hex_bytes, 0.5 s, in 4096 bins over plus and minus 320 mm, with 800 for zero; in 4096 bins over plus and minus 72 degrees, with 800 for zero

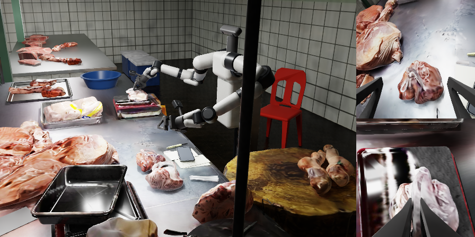R -307 651 2394, -66 74 14, -8 -25 96, 10. L -57 616 1565, -70 46 55, 71 34 62, 89. Camera 831, 0 34 94, 100 0 0

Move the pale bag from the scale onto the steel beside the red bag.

8AF71F6F784D81C79FFFF800800800800800800000
